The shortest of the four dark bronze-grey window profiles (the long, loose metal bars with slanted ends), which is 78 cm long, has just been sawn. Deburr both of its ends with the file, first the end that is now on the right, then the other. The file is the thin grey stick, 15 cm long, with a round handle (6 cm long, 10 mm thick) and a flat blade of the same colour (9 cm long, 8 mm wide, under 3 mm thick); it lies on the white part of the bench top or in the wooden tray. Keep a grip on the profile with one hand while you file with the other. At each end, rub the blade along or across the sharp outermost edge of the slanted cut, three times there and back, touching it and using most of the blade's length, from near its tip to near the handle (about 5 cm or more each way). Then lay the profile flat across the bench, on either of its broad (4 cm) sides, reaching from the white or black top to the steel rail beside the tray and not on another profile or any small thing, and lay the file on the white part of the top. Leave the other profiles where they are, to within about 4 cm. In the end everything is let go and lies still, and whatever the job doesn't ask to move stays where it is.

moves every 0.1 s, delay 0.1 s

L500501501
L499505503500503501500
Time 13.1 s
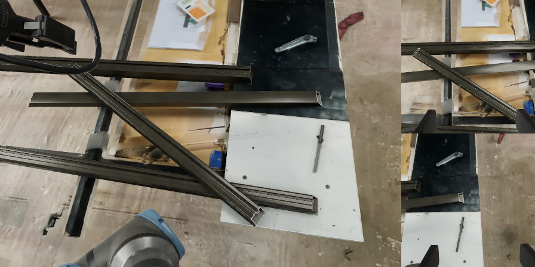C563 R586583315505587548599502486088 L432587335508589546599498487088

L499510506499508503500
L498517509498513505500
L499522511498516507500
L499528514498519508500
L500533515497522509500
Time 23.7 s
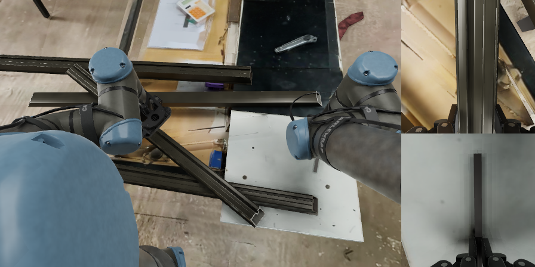C563 R575687336500600500405500532009 L452680344503600506435506424041

R503472500500502500491 L507467521500490503490
R512469497500508500491 L511462530500487505490
R520469494501512500491 L511463531500486505490
R529470490501517500491 L513463533501486505490
R532470489501519500491 L512463532501485504490
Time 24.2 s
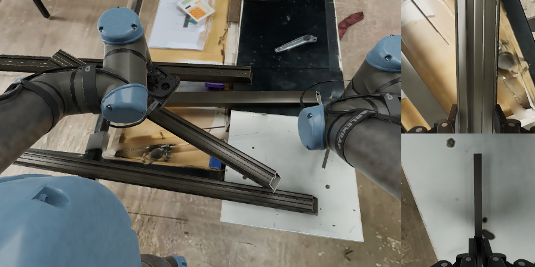C563 R580676334500600499409500542009 L456665354496600506448503415041

R535470488500521500491 L512463532500486504490
R535469488500521500491 L512463532500486505490
R529474490500517500491 L510470527500488504490
R523479492501513499491 L508476521500490503490
R513489496501507499491 L504488511500495501490
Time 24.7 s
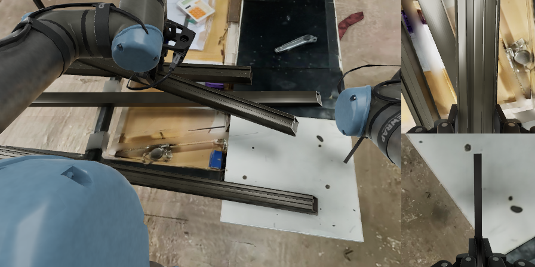C563 R595663328500600499427500568009 L461648369488599504468500405041

R506494499501503500491 L502495505
R501498501
R500498501
hold
hold
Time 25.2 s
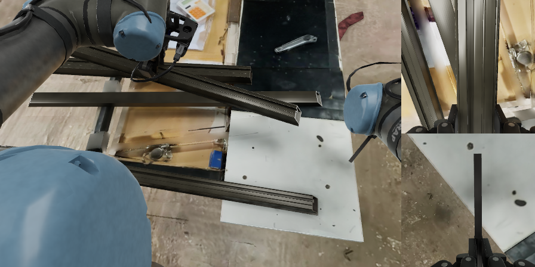C563 R596661328500600500429500570009 L462647370487599504470500405041

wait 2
R499500501500501500491
R498500501500503499491
R495501502500507499491
R493502503499510499491
R490502503499514500491
R488503504499517499491
R486503505500519499491
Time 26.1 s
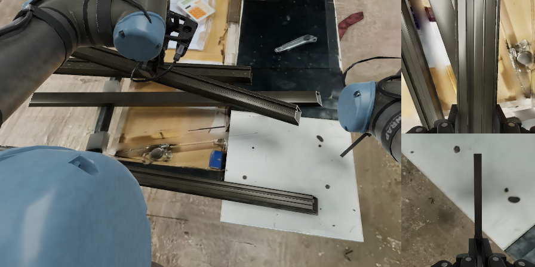C563 R593661329500600499440501580009 L462647370487599504470500405041

R485503506500521498491
R484503506500522498491
R483503506500524498491
R482503505500524498491
R482503505500524498491
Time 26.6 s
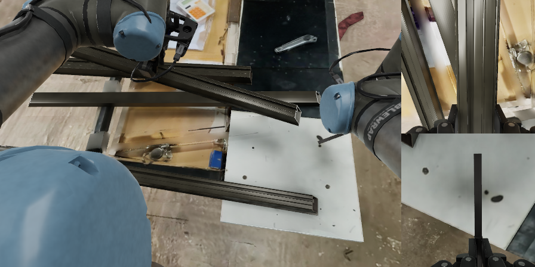C563 R586662332503600499470502596009 L462647370487599504470500405041

R482503505500524498491
R483503505500523498491
R484503504500522498491
R485503504501520498491
R487503503501519498491
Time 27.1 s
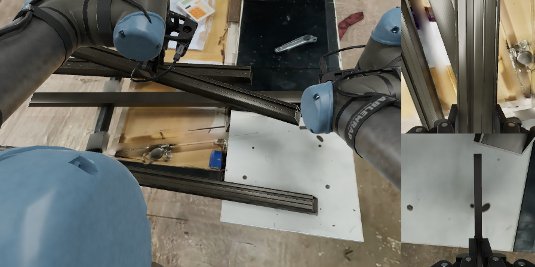C563 R578664334506600498510502599009 L462647370487599504470500405041

R488502503501516498491
R491503501500513498491
R493502501500510498491
R496501500500506499491
R498501500
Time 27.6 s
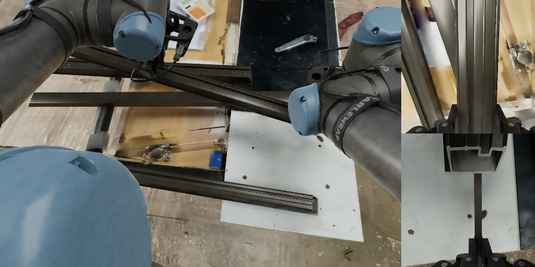C563 R574664335508600497528500596009 L462647370487599504470500405041

R499500500
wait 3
R505490495
R510480491
R511479492
R507486496
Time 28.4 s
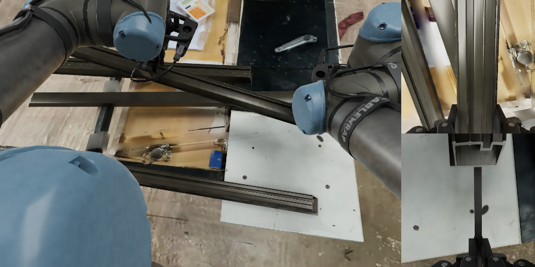C563 R575660333508600497530500595009 L462647370487599504470500405041

R503493499
R502493499
R495496502500500499491
R490497504
R484498506
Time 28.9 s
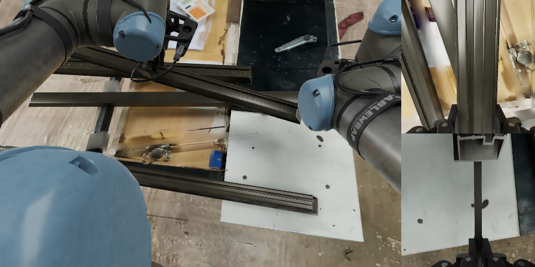C563 R575656333508600497530500595009 L462647370487599504470500405041

R485499505
R484499505499500499491
R485499504
R485499504
R486499504
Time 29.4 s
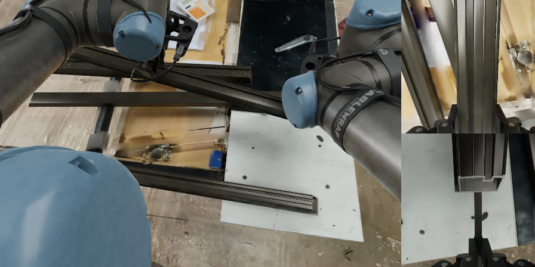C563 R569656335509600497530500595009 L462647370487599504470500405041

R485499505
R485499505500500499491
R484499505
R485499505
R489499504
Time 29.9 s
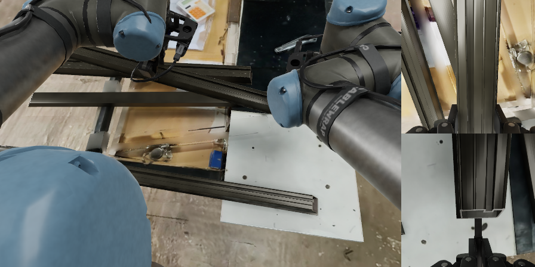C563 R561655337510599497530500595009 L462647370487599504470500405041

R495498502500500499491
R499496500
R506495498
R511494497500500499491
R516494496
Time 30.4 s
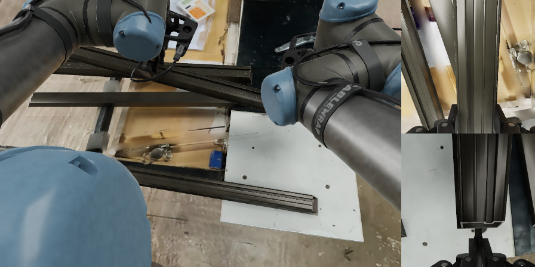C563 R561654337511599497530500595009 L462647370487599504470500405041

R516495495
R516495495
R516495494499500499491
R516495494
R514496496
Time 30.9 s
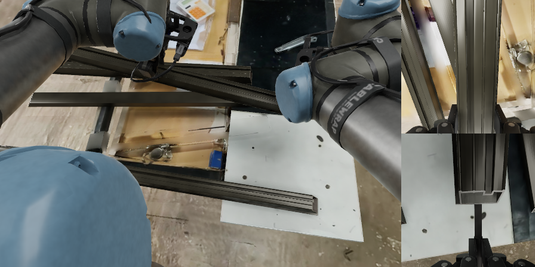C563 R567651335512599496530500595009 L462647370487599504470500405041

R513495497
R514495496
R515493495500500499491
R515494495
R515494495
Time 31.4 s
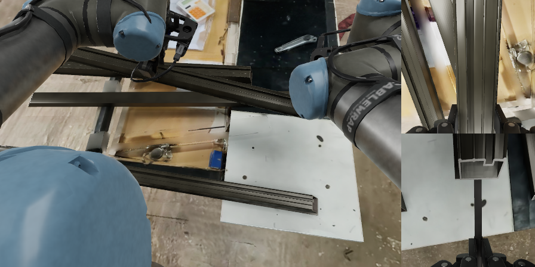C563 R573649333513599496530500595009 L462647370487599504470500405041

R514495496
R509496498500500499491
R504497500
R495498502
R489498504
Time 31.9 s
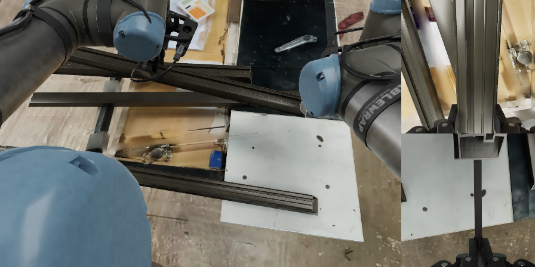C563 R577647332514599496530500595009 L462647370487599504470500405041

R485499505500500499491
R485499505
R484500505
R484500505
R485500505499500499491
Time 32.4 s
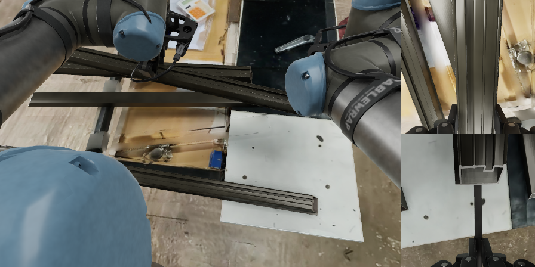C563 R571646334515599496530500595009 L462647370487599504470500405041

R485500504
R485500505
R485500505
R485499505
R484499505
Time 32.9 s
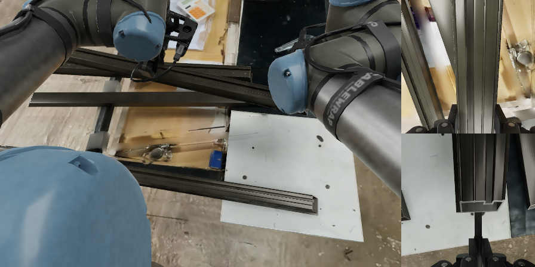C563 R563646336515599495530500595009 L462647370487599504470500405041

R488500503500500499491
R494499502
R500497500
R506494499499500499491
R511493497
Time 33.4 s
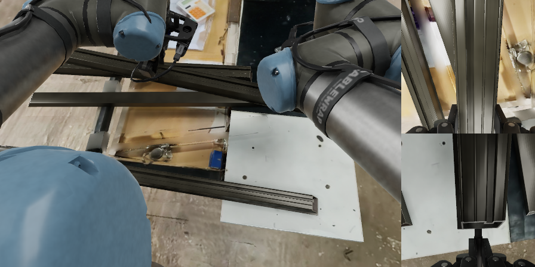C563 R561646337516599495530500595009 L462647370487599504470500405041

R515493496
R516493495
R516494495500500499491
R516494495
R515495495
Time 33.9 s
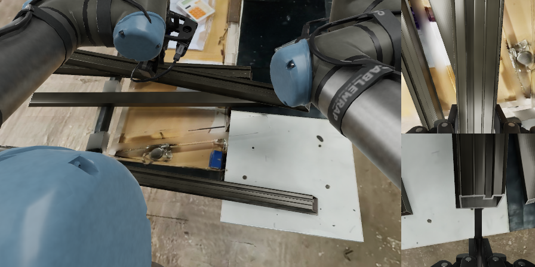C563 R567642336517598495530500595009 L462647370487599504470500405041

R513496495
R513496495499500499491
R514495495
R515493495
R515492496500500499491
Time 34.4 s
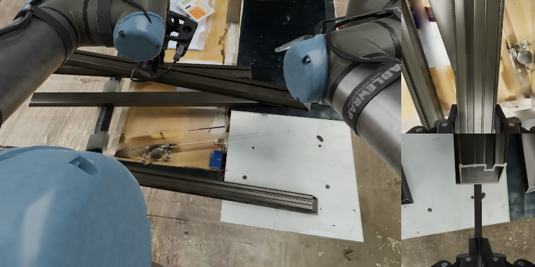C563 R573640333518598494530501595009 L462647370487599504470500405041

R515493496
R514494497
R508495498
R503496499
R495498502
